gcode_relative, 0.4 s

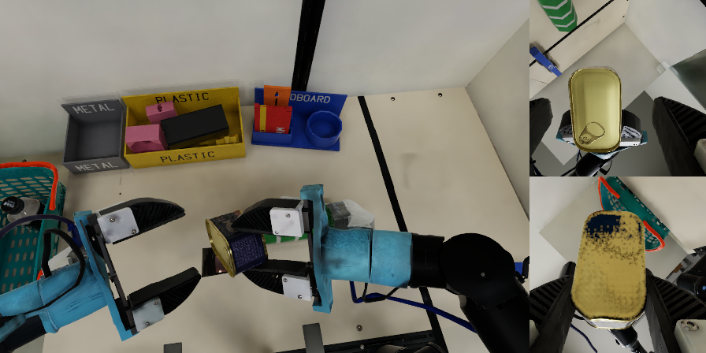R 203 -34 299, 27 89 -36, -72 -6 -69, 51. L 215 51 292, 37 -88 -29, 73 9 68, 81. Camera 114 -36 706, 41 -7 -91, -13 -99 2

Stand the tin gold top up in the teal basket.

T1 G91 G1 X-0.2 Y-0.1 Z0.3 A0.0 B0.1 C-0.1 S11.0
T2 G91 G1 X0.0 Y-0.7 Z-0.1 A0.0 B0.0 C0.0 S81.9
